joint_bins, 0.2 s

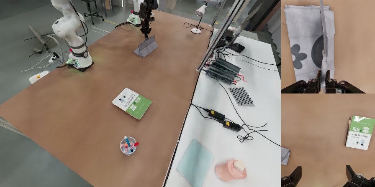R joints 7 2 1 -86 1 86 2, 546 -447 485, -4 -1 -100, 11 -99 0, 87. L joints -68 17 14 -131 29 168 -159, 369 25 137, 36 -21 -91, 90 -17 40, 11. Camera 834 -1101 777, -23 55 -80, 89 46 7

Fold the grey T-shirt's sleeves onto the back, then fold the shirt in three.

128 128 128 128 128 128 128 255 69 138 182 116 129 146 113 0
